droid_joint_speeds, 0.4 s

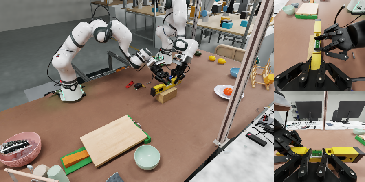R joints 55 43 16 -97 -96 116 133, 446 84 131, 91 0 -41, 1 -100 2, 46. L joints -27 17 -8 -130 -66 151 114, 448 146 116, -1 -57 -82, -100 1 1, 33. Camera 1270 -850 857, -67 51 -55, 61 79 -1

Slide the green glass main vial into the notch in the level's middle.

[0.00, 0.00, -0.01, 0.00, 0.00, 0.00, 0.00, 0.44, 0.00, 0.01, 0.00, 0.01, 0.04, -0.01, -0.03, 1.00]
